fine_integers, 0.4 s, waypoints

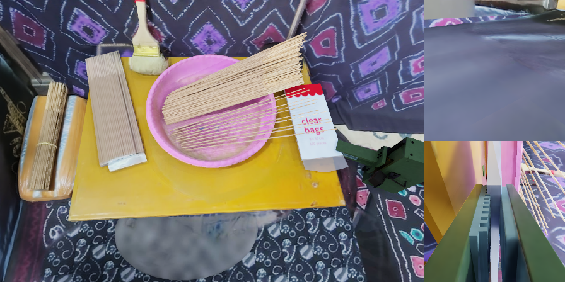R 465 -386 273, 42 90 -5, 3 4 100, 5. L 453 382 598, 78 4 -62, -62 -2 -78, 86. Camera 267 -98 782, 41 -3 -91, -5 -100 2
46467,-38592,27279,4591,20300,19379,497,45325,38218,59832,-17058,16477,-7860,8581

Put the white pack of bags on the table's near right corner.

37733,-36930,27286,4757,19969,19368,0,45324,38221,59831,-17057,16486,-7864,8581
